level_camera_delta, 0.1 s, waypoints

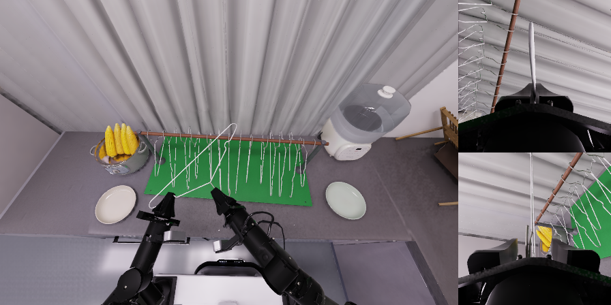R -30 454 138, -61 18 77, 30 95 2, 46. L -192 505 150, 23 -9 97, -33 -95 -1, 2. Camera 865, 0 85 53, 100 0 0

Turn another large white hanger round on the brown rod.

R504501496500501500515 L505500499501501502498
